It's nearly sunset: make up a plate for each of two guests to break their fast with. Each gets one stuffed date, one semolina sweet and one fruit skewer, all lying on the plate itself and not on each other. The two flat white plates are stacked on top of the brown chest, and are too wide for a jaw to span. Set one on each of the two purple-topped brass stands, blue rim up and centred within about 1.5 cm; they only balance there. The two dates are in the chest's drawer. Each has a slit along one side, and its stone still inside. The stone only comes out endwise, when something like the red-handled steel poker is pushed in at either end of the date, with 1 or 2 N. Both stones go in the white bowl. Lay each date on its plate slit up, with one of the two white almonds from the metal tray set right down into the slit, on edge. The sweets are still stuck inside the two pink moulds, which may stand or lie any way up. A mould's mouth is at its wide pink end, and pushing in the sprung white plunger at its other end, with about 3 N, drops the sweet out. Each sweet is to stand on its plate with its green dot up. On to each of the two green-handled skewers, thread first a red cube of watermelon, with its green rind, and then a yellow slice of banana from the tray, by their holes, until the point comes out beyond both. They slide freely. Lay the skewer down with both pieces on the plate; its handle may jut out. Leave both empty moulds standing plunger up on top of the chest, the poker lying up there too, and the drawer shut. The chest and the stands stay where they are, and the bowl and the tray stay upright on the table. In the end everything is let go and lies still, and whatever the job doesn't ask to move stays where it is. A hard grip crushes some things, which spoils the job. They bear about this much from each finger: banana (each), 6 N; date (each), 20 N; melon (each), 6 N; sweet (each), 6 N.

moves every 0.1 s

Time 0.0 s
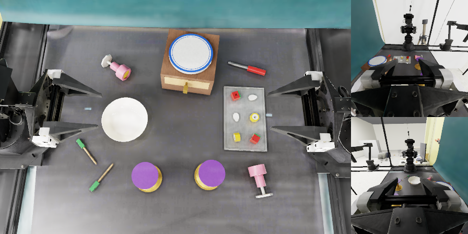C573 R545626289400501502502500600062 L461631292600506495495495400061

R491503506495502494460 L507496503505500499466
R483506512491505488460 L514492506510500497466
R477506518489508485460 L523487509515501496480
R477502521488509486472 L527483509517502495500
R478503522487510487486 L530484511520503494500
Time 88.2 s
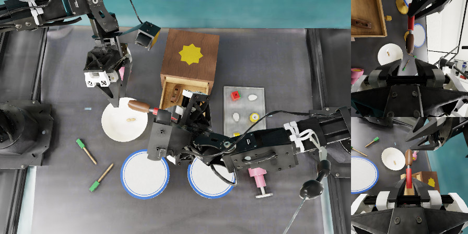C573 R495649295447564555525449582015 L468650302513574434484436425039

R512490491503501506490 L508493487481493510500
R513490492503502507490 L510492489481492510500
R514491493504502507490 L511491491481492510500
R514491492504502506490 L512490493481492509500
R514491493504502506490 L512490494481492509500
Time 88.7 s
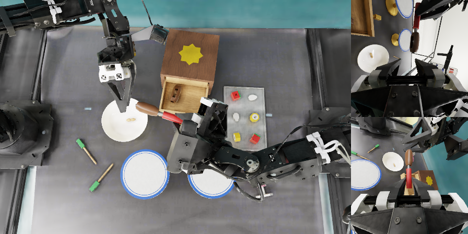C573 R501644291441555559533450580015 L472645297512556418503417444039

R515491494504502506490 L513489495480492510500
R515491495504502506490 L515488497480493510500
R515491495504502506490 L516488500480493509500
R516491496504502507490 L516487500480492509500
R517492496504502506490 L517487502481492509500
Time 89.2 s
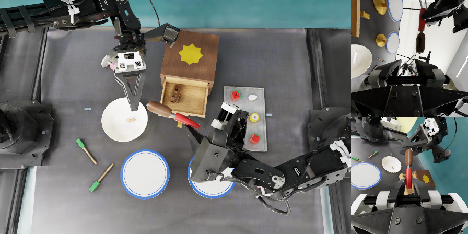C573 R507638288437546563541451577015 L479639294515534407521407470039

R517492496504502506490 L518486504481492509500
R517492498504502506490 L519486507481492509500
R517492498504502506490 L520487507480492509500
R517493498505502506490 L521487510480492508500
R517493499505503506490 L521488512480492508500
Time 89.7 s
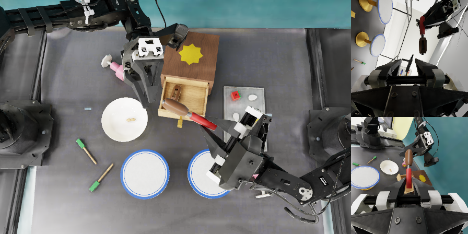C573 R515632286434536566549454574015 L488633295523511403537407499039

R511497499504502504490 L521488515481492509500
R505502500503501501490 L522489516481492509500
R501505502 L514493513487494505500
R500505502 L513495509488495504500
R499505501 L514495508489495504500
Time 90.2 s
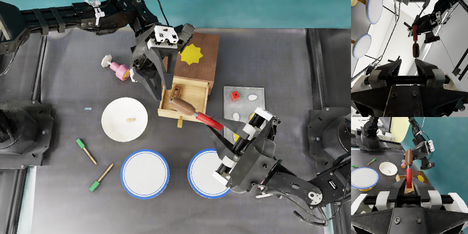C573 R517631286433533567551454573015 L495629299531493405547414521039

R499505502 L515495507489495505500
R500505501 L512496504491497503500
R500505501 L508498500494498502500
R499504501 L505500496497500501500
R499503501 L504500493
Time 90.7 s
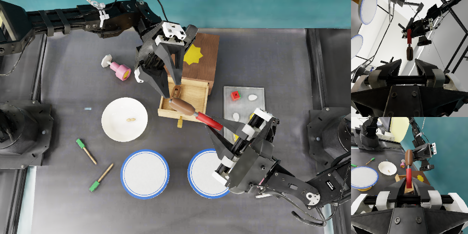C573 R517632286433532567550453572015 L499627299535487407549418530039

L504500493
L504500493
L503500494
L502500497
L500500499
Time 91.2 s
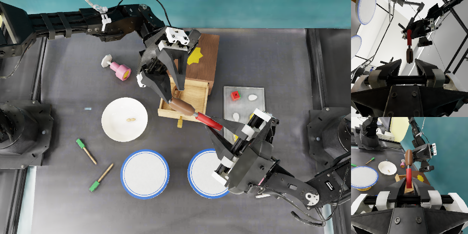C573 R517632286434532567550453572015 L501627297535488407549418530039

hold
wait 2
L502498496504503497500
L504496491511506494500
L506496488515508492500
L505498488515508492500
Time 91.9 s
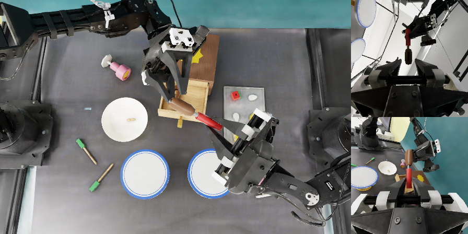C573 R517632286434532567550453572015 L502625294528497404545412516039

L504499491512506493500
L503501493506504496500
L503501493503502498500
L503502492
L503503493
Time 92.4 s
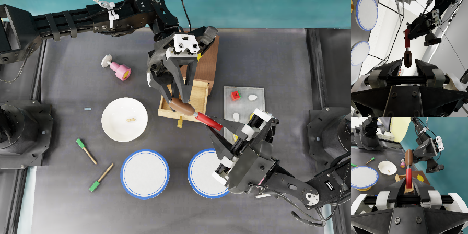C573 R517632286434532567550453572015 L503625290524503403542410508039

L502502493
L501501496
L500501498
hold
hold
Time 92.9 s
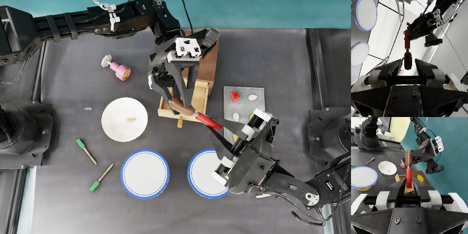C573 R517632286434532567550453572015 L504625289524504403542410507039

L499501499500500499479
L499500500500500499479
L499500499500500500488
L500500500500500500495
hold
hold
L500500500500500500506
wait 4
L490496503
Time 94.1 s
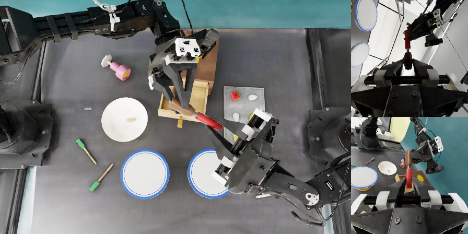C573 R517632286434532567550453572015 L503625289524503403542409507023

L481492507
L476489510
L478489511
L481491510
L488494506
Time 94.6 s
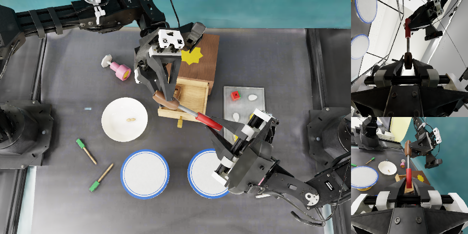C573 R517632286433532567550453572015 L496622292524503403542410508023

L490494505
L490495505
L489495506
L490495505
L491494505
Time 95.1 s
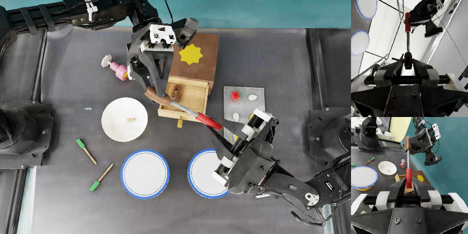C573 R517632286434532567550453572015 L492621293523503403542410507023

L491495505
L492495505
L495497505
L497498504
L499499504
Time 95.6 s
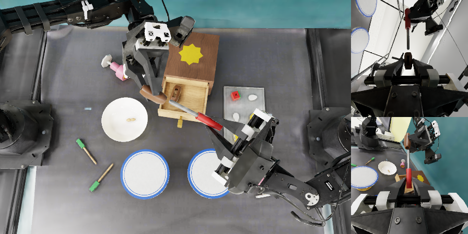C573 R517632286434532567550453572015 L490620293523503403542409507023

L499499504
L499499505
L499499504
L499499503
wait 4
R507503495 L499503498503500498500
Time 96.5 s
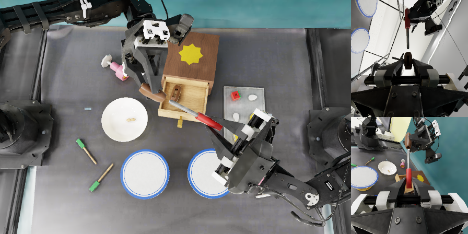C573 R517632286434532568551453572015 L490620294524504403541409507023

R515506490500499500490 L499507496505501497500
R515506481500496500490 L504516488511502494500
R511503472500493500490 L509525481515504491500
R507501469500491500490 L512528476518505490500
R506501469500491500490 L513529475519506489500
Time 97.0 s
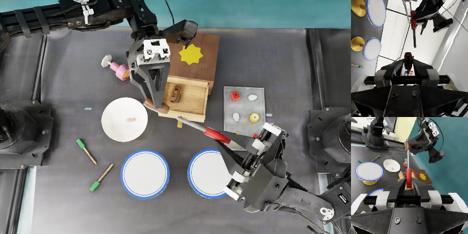C573 R521634278430532563546452575015 L492628289522520404530405487023

R506500470500491500490 L515530479519505489500
R507500470500491500490 L516530481518505489500
R507500470500491500490 L518530482518505489500
R508500470500491500490 L519531483519505489500
R509500470500491500490 L520532485519505489500
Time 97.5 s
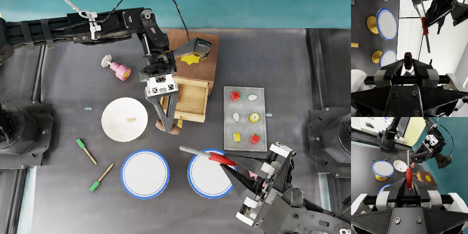C573 R523634266422532554536452580015 L497640282521542412510409459023

R510500470500491500490 L520531485519505489500
R510500470500491500490 L520530487519505489500
R511500471500491500490 L521528487518505489500
R512500472500491500490 L521526488518505489500
R512500471500491500490 L522525489519505489500
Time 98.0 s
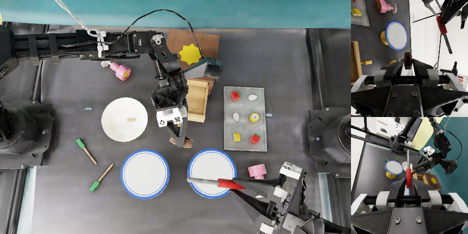C573 R527634254416533544526452584015 L504651277525561425491424436023

R513500471500491500490 L523524491519504489500
R513500471500491500490 L523523491519504489500
R514500472500491500490 L523521492519505489500
R515500473500491500490 L523519492519505488500
R516500473500491500490 L524517492520505488500
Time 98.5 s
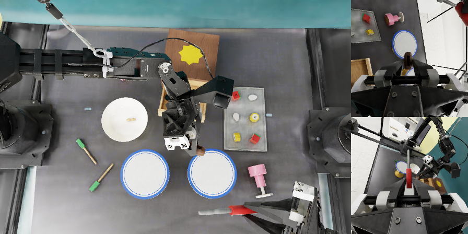C573 R532634243412533533515452587015 L512659274532575442475448418023

R517500473500491500490 L524516493520505488500
R517499474500491500490 L524513492519505488500
R517499475500491500490 L524510492519505488500
R518500475500491500490 L524508493520505488500
R519499475500491501490 L524506492520505488500
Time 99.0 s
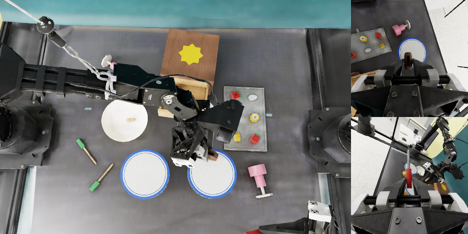C573 R538634232408533522504453588015 L520663273542582462462479410023

R514501483501493500490 L518503494513503491500
R508500490500496500490 L516508494510502493500
R503500497 L515513494509502493500
R502500498 L515515495508501493500
R502499498 L511513492506502495500
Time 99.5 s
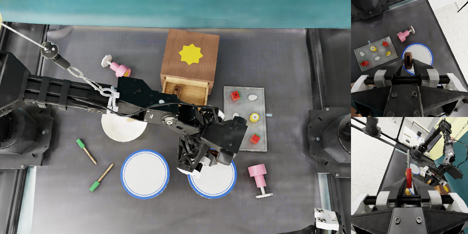C573 R540634229407533519501453588015 L526665271551582473457496410023

R502499499 L506515494504501498500
L503515496
R502500499 L502515496
R501500498 L502515496
L502516496
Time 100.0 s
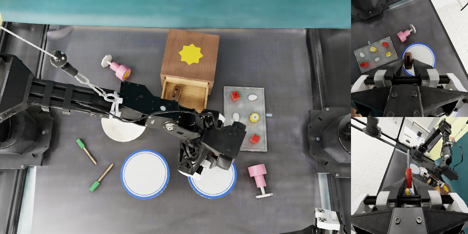C573 R540634229407533518501453588015 L527668271552582474457499410023

L501514495
L501511496
L501508495
L502506495
L501507495
L501507495
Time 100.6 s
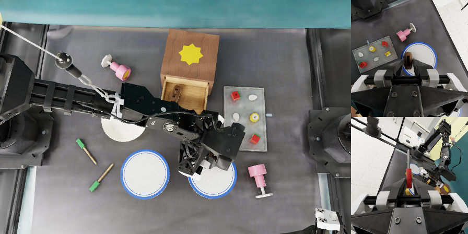C573 R540634229407533518500453588015 L527671271552582474457499410023

L502507496
L501505496
L501502498
hold
hold
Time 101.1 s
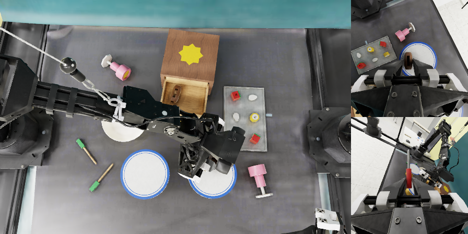C573 R540634229407533518500453588015 L527672270551582475456500410023

hold
hold
L501499500500500500514
L500499501500500500512
L500500501500500500506
hold
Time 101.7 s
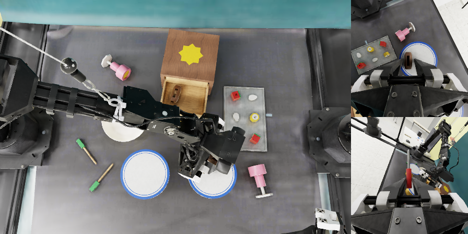C573 R540634229407533518500453588015 L527672270551582475456500410035

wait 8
L501498500
hold
L499488501
L497477502
L496466511499495500500
L495456519498489500500
L497466528498483501500
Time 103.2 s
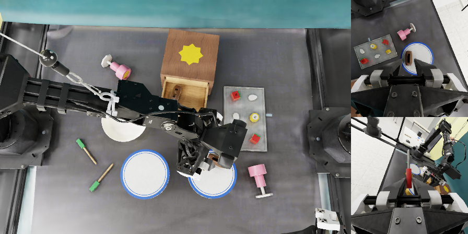C573 R540634229407533518500453588015 L525665272550583477463496407035

L500480534498480503500
L499491533499479504500
L498492533499479504500
L496494531499479504500
L496494532499480504500
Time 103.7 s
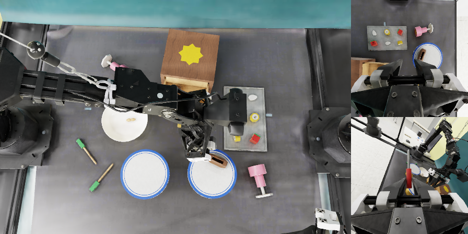C573 R540634229407533518500453588015 L524664285548587490495491401035

L495494533499479504500
L493495532499479504500
L492495531499479504500
L491495530499479504500
L489495529499479504500
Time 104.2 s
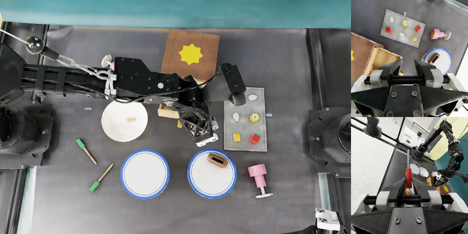C573 R540634229407533518500453588015 L520665296541591502529489405035

L488496529499479505500
L487495528499479505500
L486495527499479505500
L485495526499479505500
L485496525499479505500
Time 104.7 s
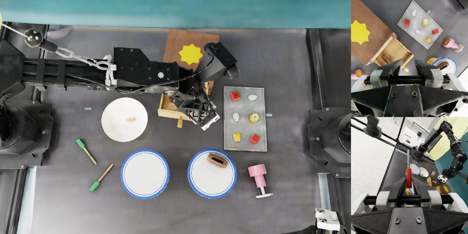C573 R540634229407533518500453588015 L515665305530595510559490420035

L483497524499479505500
L483497523499479505500
L482496522499479505500
L482496521499479505500
L480495520499479506500
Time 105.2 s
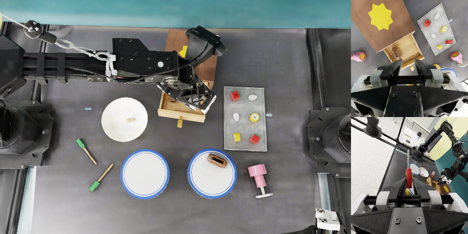C573 R540634229407533518500453588015 L507665312518597514582494443035

L480495519499479506500
L482499516500481505500
L484503515500483504500
L486505513500486504500
L489505510500491504500
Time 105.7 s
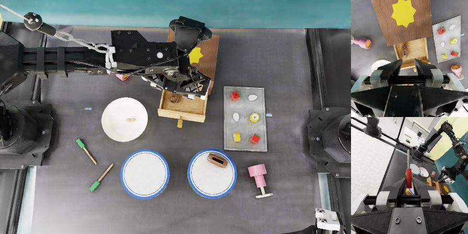C573 R540634229407533518500453588015 L502665317508599515594497465035

L492508508501496503500
L494511507501498502500
L495513506501498502500
L495514506501498502500
L494515506501498503500
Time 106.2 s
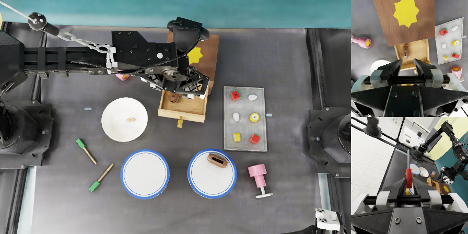C573 R540634229407533518500453588015 L502667317508599515594497467035

L495514506501499503500
L494511507501499503500
L495508507
L495507506
L494507506
L495507505
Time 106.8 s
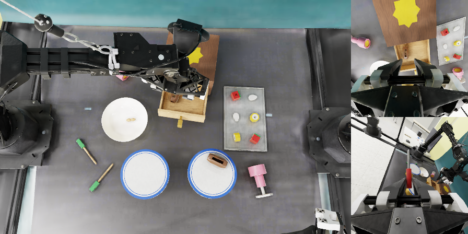C573 R540634229407533518500453588015 L502669318507599515594498467035

L494507506
L495504505
L498503503
L499501502
hold
